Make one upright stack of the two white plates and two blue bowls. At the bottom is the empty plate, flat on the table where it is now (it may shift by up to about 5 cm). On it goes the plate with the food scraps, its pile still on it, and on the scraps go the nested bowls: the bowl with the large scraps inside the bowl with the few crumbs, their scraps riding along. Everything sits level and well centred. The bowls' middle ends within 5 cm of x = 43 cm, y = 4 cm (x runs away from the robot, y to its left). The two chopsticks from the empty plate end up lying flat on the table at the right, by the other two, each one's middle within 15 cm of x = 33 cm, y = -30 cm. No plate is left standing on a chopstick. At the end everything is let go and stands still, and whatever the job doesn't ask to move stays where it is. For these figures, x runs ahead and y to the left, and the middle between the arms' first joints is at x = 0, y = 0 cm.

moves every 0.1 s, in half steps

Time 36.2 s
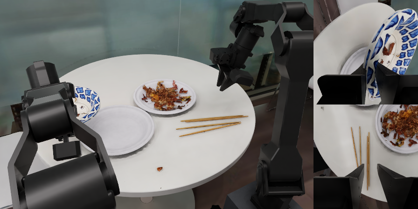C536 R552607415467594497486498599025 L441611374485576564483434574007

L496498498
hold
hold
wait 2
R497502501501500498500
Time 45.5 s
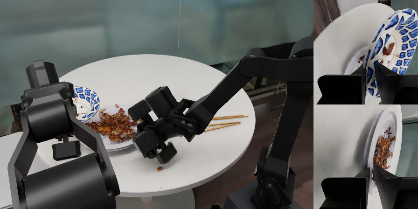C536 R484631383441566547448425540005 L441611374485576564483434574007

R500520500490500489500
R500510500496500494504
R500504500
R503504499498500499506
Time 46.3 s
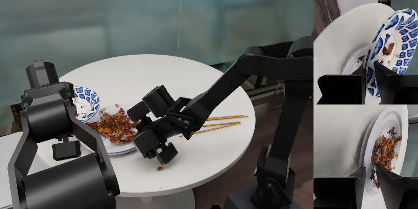C536 R485632383444570544445428542018 L441611374485576564483434574007

R520496485
R524494483500500500506
R521490484
R514492489
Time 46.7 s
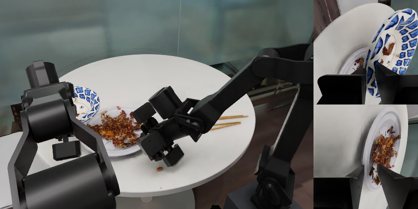C536 R489631380444570544445428542025 L441611374485576564483434574007

R511486492
R511478492
R511474490
R511474490
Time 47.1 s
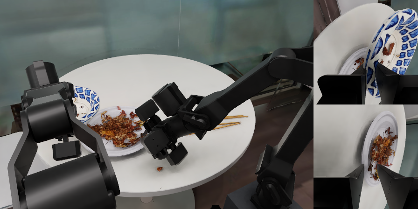C536 R492627378444570544444428542025 L441611374485576564483434574007

R507480495
R505478498500500500505
R503474499500500500505
R503468499
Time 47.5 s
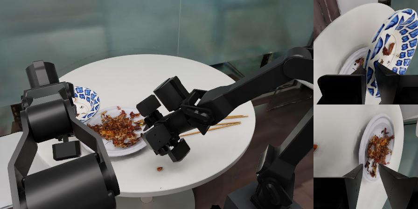C536 R492622377444570544444428542030 L441611374485576564483434574007

R503476499
R501488498
R500496500
hold
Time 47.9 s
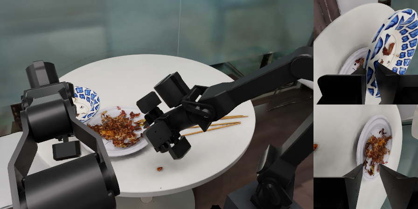C536 R493620377444570544444428542030 L441611374485576564483434574007

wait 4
R508496506
R531490519499500497500
R560486531498500495500
R585480536496498494500
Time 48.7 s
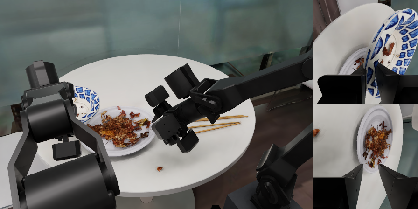C536 R501618382445571544444430543030 L441611374485576564483434574007

R598476532498496495500
R598476523
R588478511
R570482503502500501500
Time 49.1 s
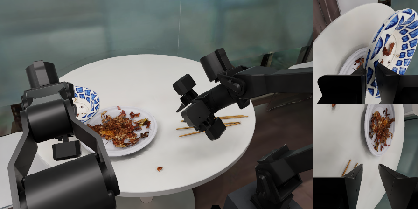C536 R519612386445572543442430543030 L441611374485576564483434574007

R543488498
R517496497
hold
hold
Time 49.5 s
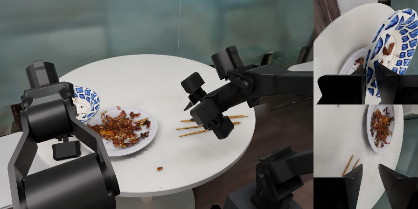C536 R522611386445571543443430543030 L441611374485576564483434574007

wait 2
L515508510500504500494
L556530531498514499494
L604554548495524497494
L631566550494530499494
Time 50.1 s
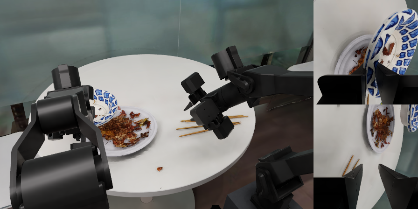C536 R522611386445571543443430543030 L455618380493577564491436576007

L628562538494528499494
L591542519496518500494
L537518507498506499494
L506504501
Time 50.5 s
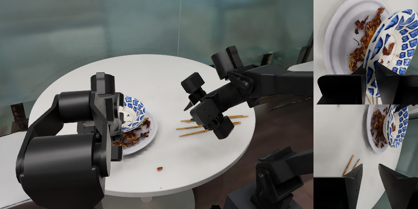C536 R522611386445571543443430543030 L470625383500579562499438579007

hold
hold
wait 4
L499508502
L499516502
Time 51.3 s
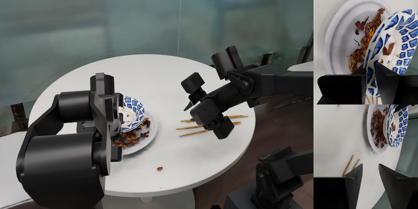C536 R522611386445571543443430543030 L470626383500578562499438578007

L499524502
L499528502
L499524502
L500524500
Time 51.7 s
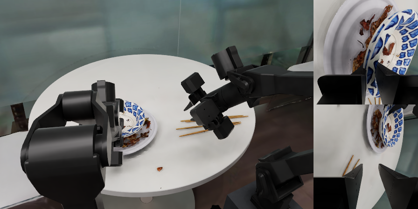C536 R522611386445571543443430543030 L470631383500579562499438579007

L500520500
L500512500500502500507
hold
L499502497500500500514
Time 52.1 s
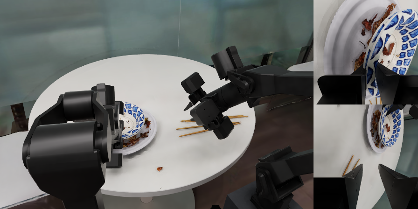C536 R522611386445571543443430543030 L469633384500578563500437578010

L500502496
L500500496498500499505
L501498498500500500494
L499496497500500500509
